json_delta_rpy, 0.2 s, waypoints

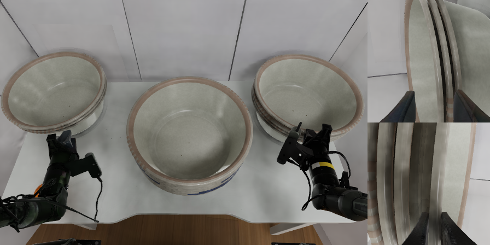R 338 -368 180, 91 -20 -36, 36 -8 93, 7. L 307 356 185, 94 19 -27, -26 -5 -96, 30. Camera -5 -2 804, 51 2 -86, 2 -100 -1

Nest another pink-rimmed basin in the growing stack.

{"right": {"position": {"x": 0.2, "y": 0.0, "z": 2.9}, "rotation": {"roll": -0.1, "pitch": -0.3, "yaw": 0.0}, "grip": 0.00}, "left": {"position": {"x": -5.0, "y": 35.9, "z": -20.0}, "rotation": {"roll": -0.5, "pitch": 2.0, "yaw": 6.6}}}
